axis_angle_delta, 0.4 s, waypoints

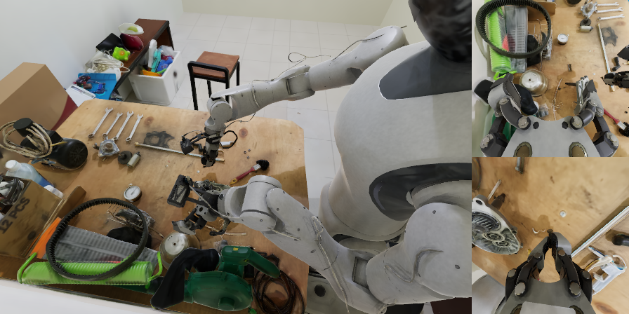R 492 -117 48, 16 45 -88, 45 -82 -34, 4. L 479 137 228, 83 -8 -56, -9 -100 1, 120. Camera 304 355 812, 9 -57 -82, -99 -15 0

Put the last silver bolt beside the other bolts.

right position: 7.6 7.4 -0.4; rotation: 0.22 0.22 -0.95 23.8; gripper: 0.0
left position: 0.0 0.0 0.0; gripper: 12.1
